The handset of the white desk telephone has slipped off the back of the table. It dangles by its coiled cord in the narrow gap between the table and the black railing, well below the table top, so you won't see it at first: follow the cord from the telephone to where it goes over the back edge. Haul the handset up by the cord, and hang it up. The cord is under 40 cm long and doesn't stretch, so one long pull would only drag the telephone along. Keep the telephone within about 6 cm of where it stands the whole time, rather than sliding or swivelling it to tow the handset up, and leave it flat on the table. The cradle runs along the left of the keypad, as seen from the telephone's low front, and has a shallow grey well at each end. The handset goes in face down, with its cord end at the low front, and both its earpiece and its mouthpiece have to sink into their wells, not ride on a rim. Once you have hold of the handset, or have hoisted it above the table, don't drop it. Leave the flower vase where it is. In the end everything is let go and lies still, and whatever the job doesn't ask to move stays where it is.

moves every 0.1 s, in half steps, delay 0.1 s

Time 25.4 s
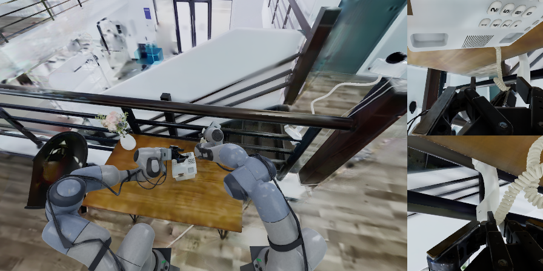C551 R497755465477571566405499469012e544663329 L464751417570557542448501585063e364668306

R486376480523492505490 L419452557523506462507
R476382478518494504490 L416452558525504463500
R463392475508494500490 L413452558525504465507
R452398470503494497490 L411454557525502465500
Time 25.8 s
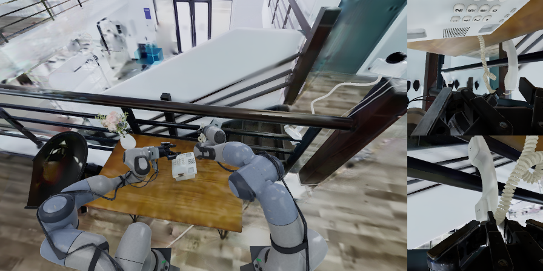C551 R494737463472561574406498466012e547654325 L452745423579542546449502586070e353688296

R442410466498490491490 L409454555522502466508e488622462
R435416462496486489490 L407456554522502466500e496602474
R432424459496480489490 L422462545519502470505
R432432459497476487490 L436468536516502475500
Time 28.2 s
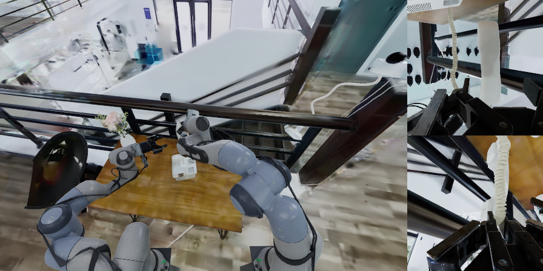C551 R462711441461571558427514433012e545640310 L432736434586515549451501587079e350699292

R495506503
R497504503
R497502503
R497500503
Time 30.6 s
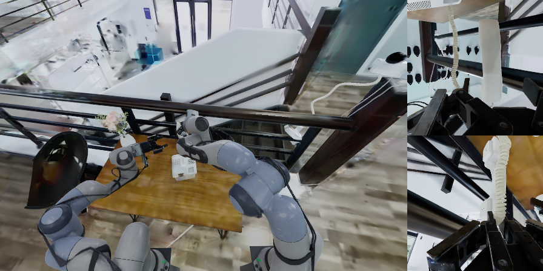C551 R461712441461571558427515433012e544640310 L432736434586514549451501587079e351700292

hold
hold
hold
hold
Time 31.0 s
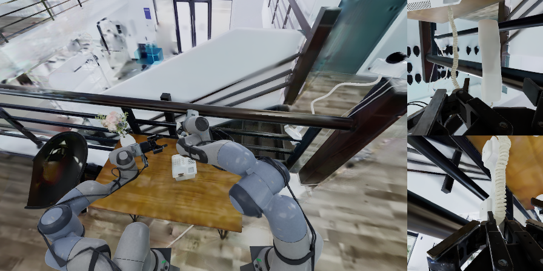C551 R461712441461571558427514433012e544640310 L432736434586514549451501587079e350700291

hold
hold
hold
hold
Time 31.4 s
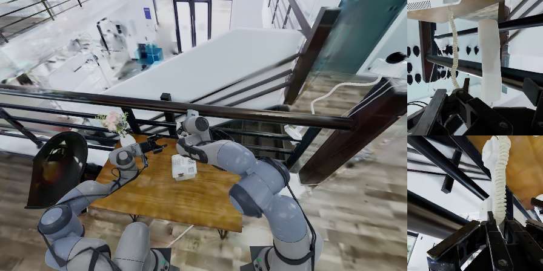C551 R461712441461571558427514433012e544640310 L432736434586514549451501587079e350700291

hold
hold
hold
hold
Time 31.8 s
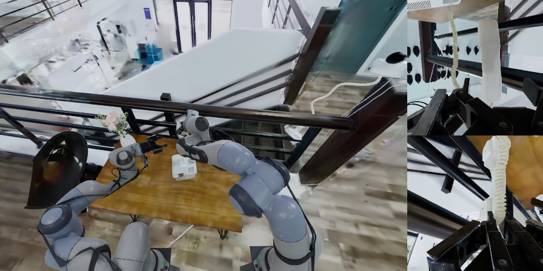C551 R461712441461571558427514433012e544640310 L432736434586514549451501587079e350700291

hold
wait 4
L525506516498502500500
L549510534495506497500
L562512543495506497500
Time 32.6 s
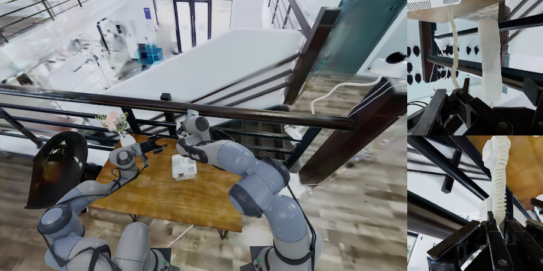C551 R461712441461571558427514433012e544640310 L433736434586514548451501587079e351700293

L572516560491506496500e541488588
L573518566491506494500e548484593
L556518560491504496500
L547520552494502501500
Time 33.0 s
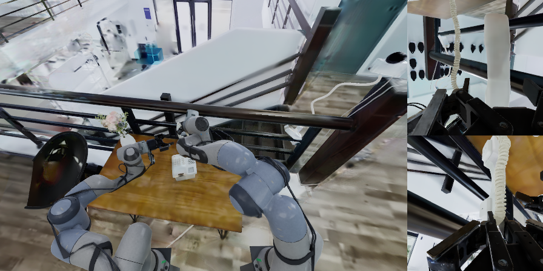C551 R461712441461571558427514433012e544640310 L444737439589512545455505589079e355700301

L535518543
L528514537e530470548
L518514529e524466538
L516514526497500505500
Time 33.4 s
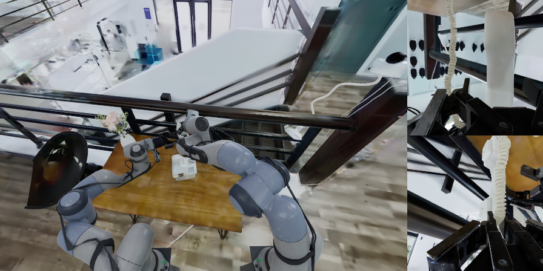C551 R461712441461571558427514433012e544640310 L451738444589510544456507589079e359701308

L515514524496500507500
L513512524496500509500
L513510524498500510500
L513512524498500510500
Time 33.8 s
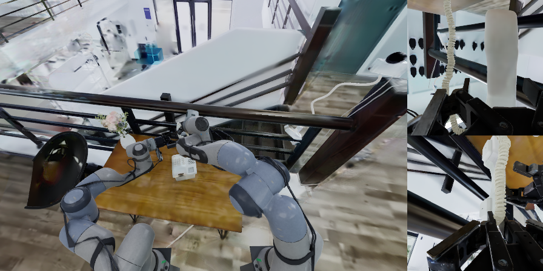C551 R461712441461571558427514433012e544640310 L454739446590510543456507589079e361700311

L513512524496500509500e525452533
L513512524496498507500e525448533
L508510520496500509500
L502508517497500512500
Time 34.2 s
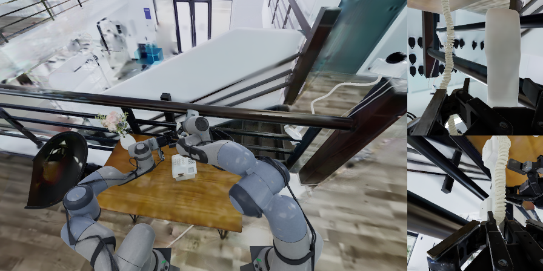C551 R461712441461571558427514433012e544640310 L457739447590509544456507589079e362700313

L496506516497500512500
L495506513498500510500
L495508513496500507500
L495508511496500507500
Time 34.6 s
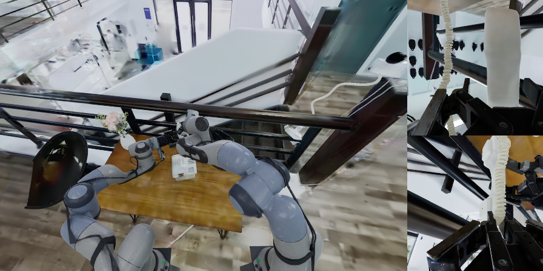C551 R461712441461571558427514433012e544640310 L457740448589510544456507589079e363697314

L498506510498500508500
L500500508499500506500
L501498504
L500500500500500502460
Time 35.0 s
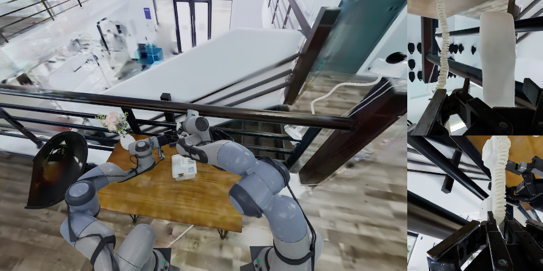C551 R461712441461571558427514433012e544640310 L457740449589513544455506589079e364694316

L499502498500500500460
L499504498499500498460
L499502498499500496460
L500500498499500496460
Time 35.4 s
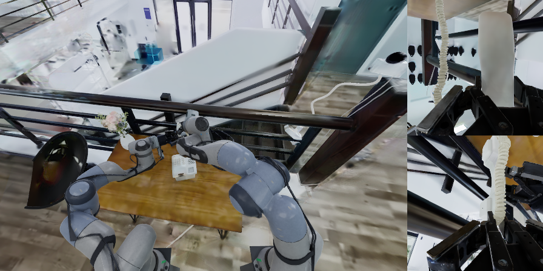C551 R461712441461571558427514433012e544640310 L457740449589515544455506589048e365693316

L500498498501500496460
L500498498501500496460
L500498498501500496460
hold
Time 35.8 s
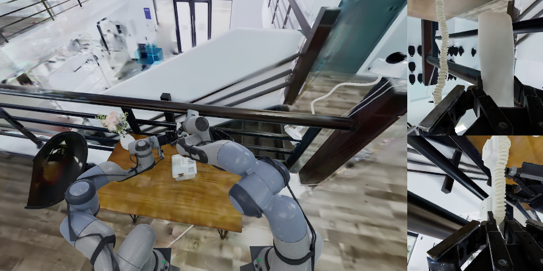C551 R461712441461571558427514433012e544640310 L457741449589515544455506589046e365693316

hold
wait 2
L498496500
L498494500
L498496500
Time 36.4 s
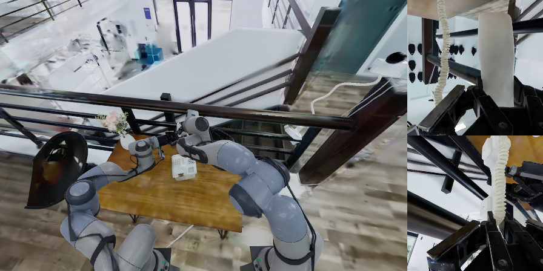C551 R461712441461571558427514433012e544640310 L457741449589514543455507589046e365694316

hold
hold
hold
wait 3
R502500500500500500532
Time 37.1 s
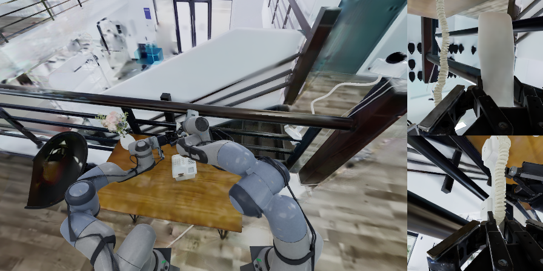C551 R461712441461571558427514433012e544640310 L457740449589513544455506589046e364694316

R502500500500500500532
R502500500500500500532
R502504499500500500520
R502510499499500498507
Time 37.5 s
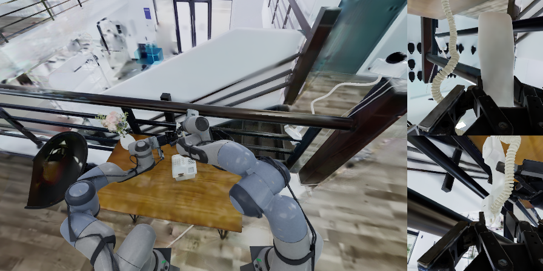C551 R461711442460570559427514433041e544640310 L456741449589513544455506589046e364694316

R502514499
R502512499
R500510500
R500506500
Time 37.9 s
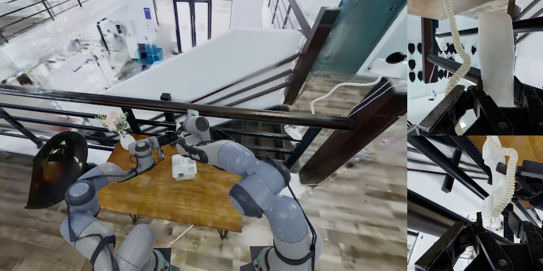C551 R461711441461571559427514433044e544640310 L457741449589513544455506589046e364694316

R500504502
hold
hold
R520474478500500500508
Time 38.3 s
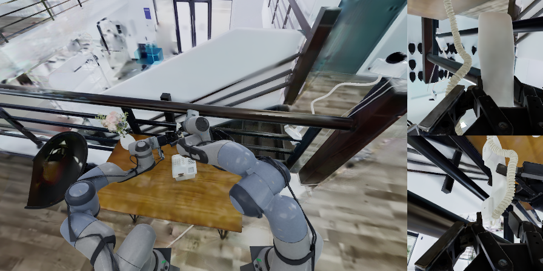C551 R461712441461571558427514433044e544640310 L457741449589513543455506589046e364694316

R541444456500500500508
R575430444500500500511 L500498502492500515490
R606422434 L500498502487498528490
R632434435500498500506 L498498500478498548490
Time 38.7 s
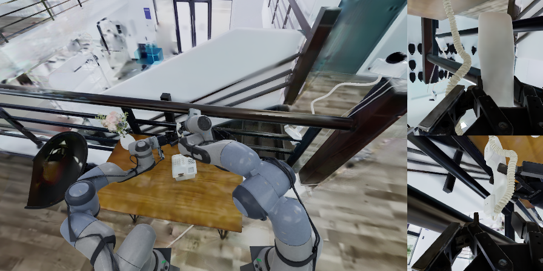C551 R466706439461571559426514434054e548635306 L457740449589514544455506589046e365692316

R650448441 L499498498470498565490
R654458446 L497500497465500580490
R652462449 L488496499465498588490
R645460452 L479490501466494591490
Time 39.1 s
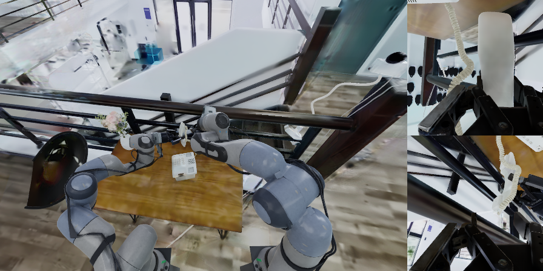C551 R487699434462571559426514435058e560625298 L459742448583539540455505589046e372676319

R641460451 L472480504467492589490
R594470458 L471472501464486582490
R549478464 L470464503464482576490
R510486474 L474458504461474569490
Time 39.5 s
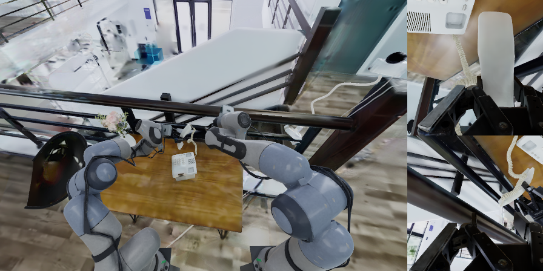C551 R507694430462571559426514435058e570620290 L459744446558576530452503588046e395651322

R494494482 L479454503461468563490
R493496488 L485454503462464559490
R497494493 L487456501462462557490
R501490496 L492458498461458552490
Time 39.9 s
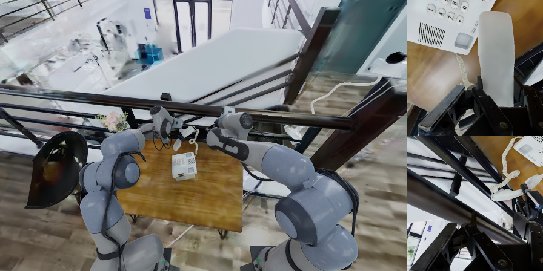C551 R507694428461572558426514434058e571619288 L458743442526595516439504580046e415642322

R505490497 L495458495460454548490
R504492499 L503460488462448538490
R502494499 L511468486464442531490
L517476479465438527490
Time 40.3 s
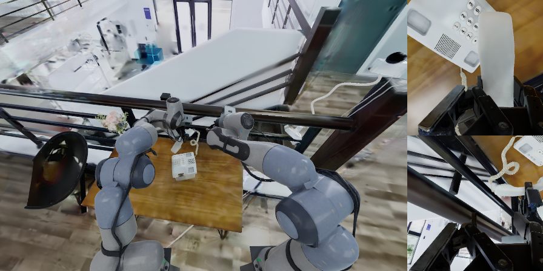C551 R508693427460571558427514433058e571619287 L459740435501600496422504563046e427645326

L520480476463436524490
L523490471464434520490
L531498466467434517490
L541522456469432511490
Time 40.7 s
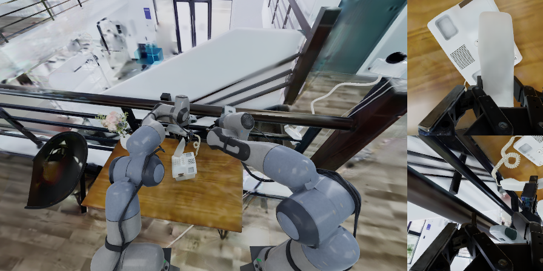C551 R508693427460571558427514433058e572619287 L461741426493596474406502534046e433652332

L550540446470430505490
L548552445475434502490
L543556447477440501490
L532552458484458500490e508500500
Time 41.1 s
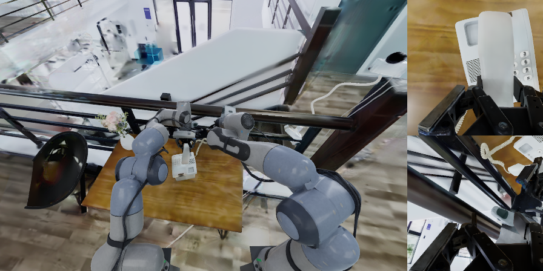C551 R508693427460571559427514433058e572619287 L467752417501591458400501501046e434659335

L525546471492470500490e509496496
L515530487498482500490
L515516497502490500490
L516494504504494501490
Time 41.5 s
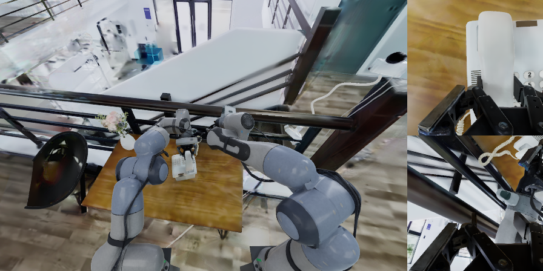C551 R508693427460571559427514433058e572619287 L469763411507588452401501487046e434661336

L514482510504494499490
L514474511504494499490
L511472513504494499490
L510472511
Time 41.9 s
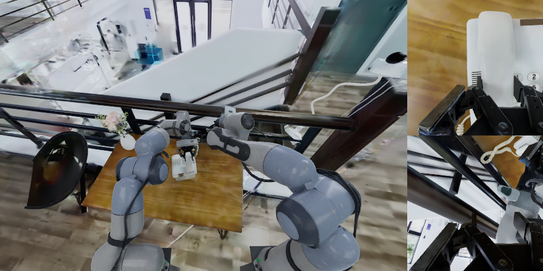C551 R508693427460571559427514433058e572619287 L470765410507588452401501486046e434661336

L510472511
L508472510
L504474507
L503482505
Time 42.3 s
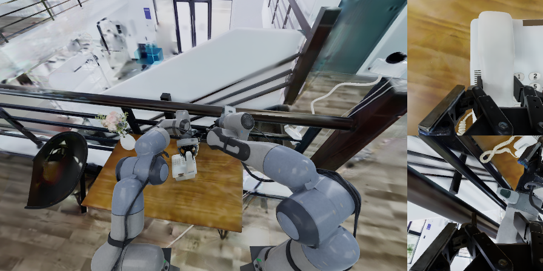C551 R508693427460571559427514433058e572619287 L471763411509588454401502484046e434660336

L502492500
hold
L497506495
L497506495
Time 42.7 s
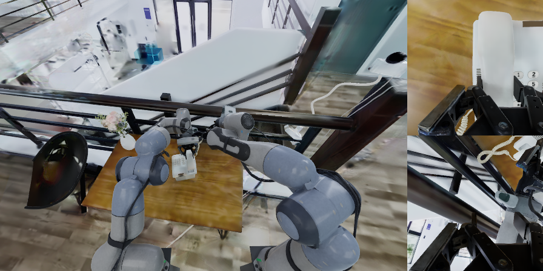C551 R508693427460571559427514433058e572619287 L471761412508589455401501484046e435659335

L499506496
L501504496
L500504498
hold
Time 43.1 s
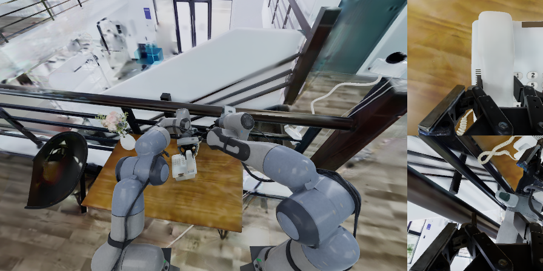C551 R508693427460571559427514433058e572619287 L471761412508589455401501484046e435659335

hold
hold
hold
hold
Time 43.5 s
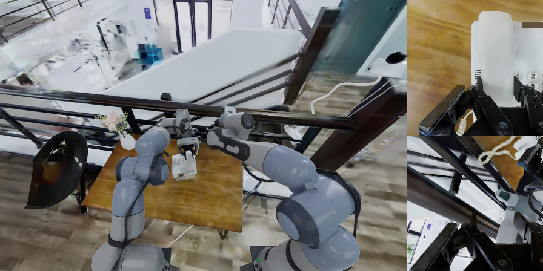C551 R508693427460571559427514433058e572619287 L471762411508588454401501484046e435659335

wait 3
L501504502500502502490
L500508500
L500514500499502504490
L498518500499502506490
L498520500498502508490
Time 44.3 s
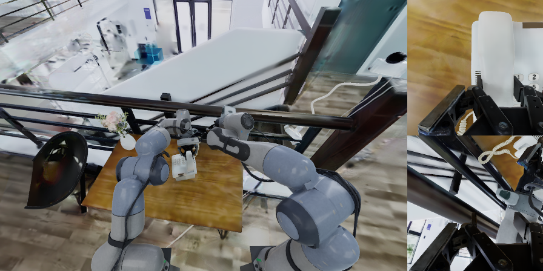C551 R508693427460571559427514433058e571619287 L471763411508588453401501484046e435660336

L498520500500502508490
L498516501500502508490
L495510503502502509490
L494504507502502509490
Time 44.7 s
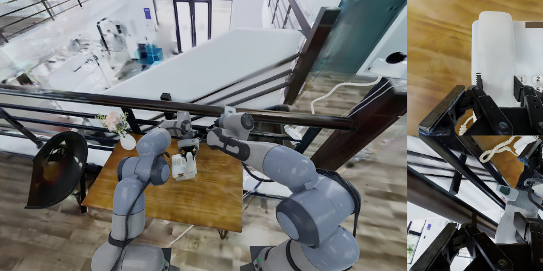C551 R508693427461571559427514433058e571619287 L471765410508587452401500484046e435661336

L492502506502502509490
L492502506502502509490
L492504506502502509490
L493504504503502507490
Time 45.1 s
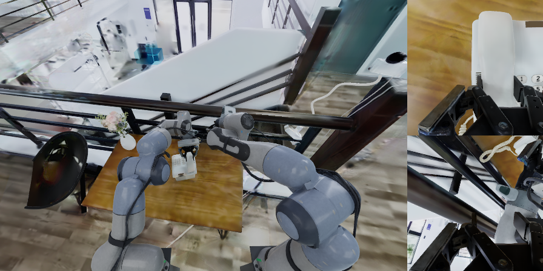C551 R508693427461571559427514433058e571619287 L471765410507588452401500484046e435661336

L495504503
L496502501
L496500501
hold
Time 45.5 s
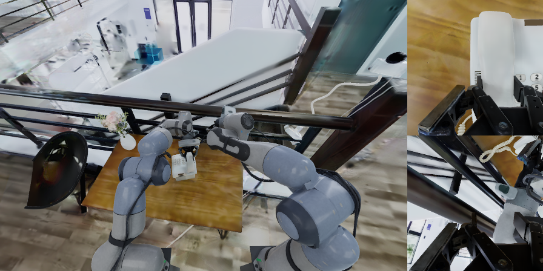C551 R508693427461571559427514433058e571619287 L471765411505588453401497485046e436661336

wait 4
L502502500
L502506500
L502508499
L502510499
L502514499
L502516499
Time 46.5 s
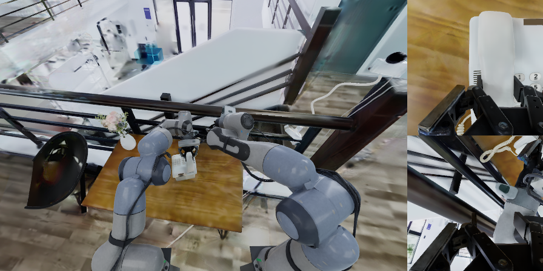C551 R508693427460571559427514433058e571619287 L470766411504588453401497485046e436662336

L502518499
L502518499
L502520499
L502520499
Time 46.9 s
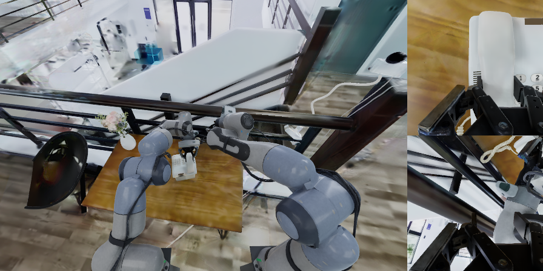C551 R508693427461571559427514433058e571619287 L470767410504588452401497485046e436662337

L503520497
L503522497
L503522497
L503522497
L503522497
L503522497
L503522495
L500500500500500500490
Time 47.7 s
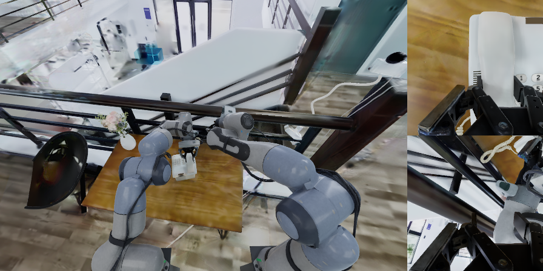C551 R508693427461571559427514433058e571619287 L470768410504588452401496485046e436662337

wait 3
L500500500500500500519
L500500500500500500519
L500500500500500500519
L500500500500500500515
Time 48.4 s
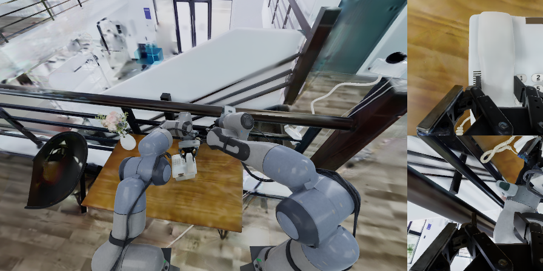C551 R508693427461571559427514433058e571619287 L470768410504588452401496485055e436662337

hold
hold
hold
hold
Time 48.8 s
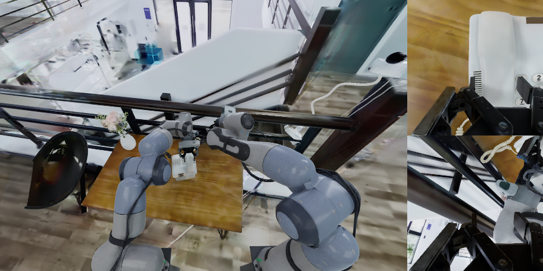C551 R508693427461571559427514433058e571619287 L470768410504588452401496485065e436663337

hold
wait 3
L500476500
L500452500
L500424500
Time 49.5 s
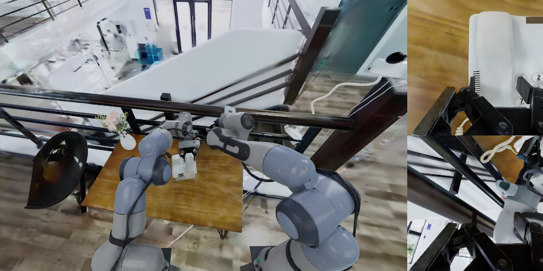C551 R508693427461571559427514433058e571619287 L470768410504588452401497485065e436662337

L499402496
L500382492498500500506
L502374490496500499506
L503406486496498499506
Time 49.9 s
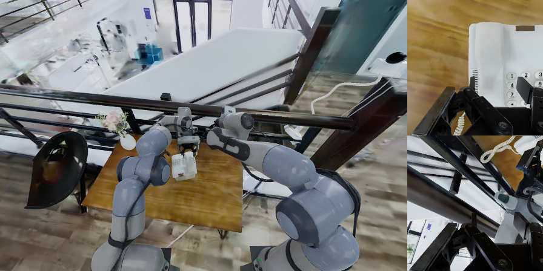C551 R508693427461571559427514433058e571619287 L470756412503589454401496485067e436658335

L507442487
L508476485495498497500
L508492485493498496500
L508496485493498496500
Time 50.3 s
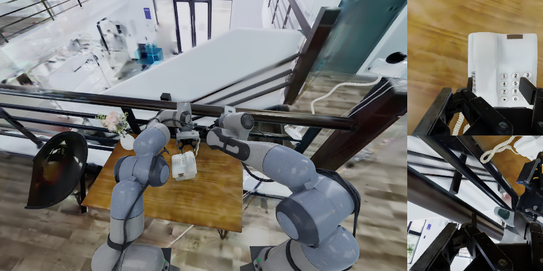C551 R508693427461571559427514433058e571619287 L469747412503589455401496486071e436654333

L508496485493498496500
L509498490495498497500
L508498494
L504500499
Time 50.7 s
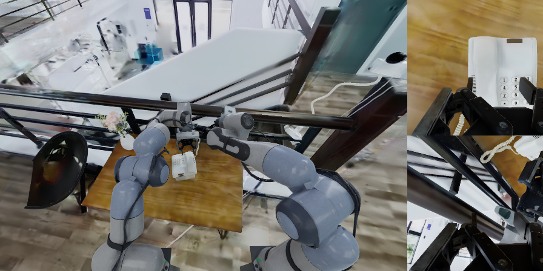C551 R508693427461571559427514433058e571619287 L470746410503588453401496486071e436654333

L502500500
hold
hold
hold
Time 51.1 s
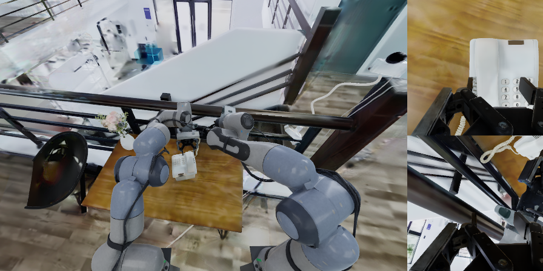C551 R508693427461571559427514433058e571619287 L470747410504588452401496485071e436655333

hold
hold
hold
hold
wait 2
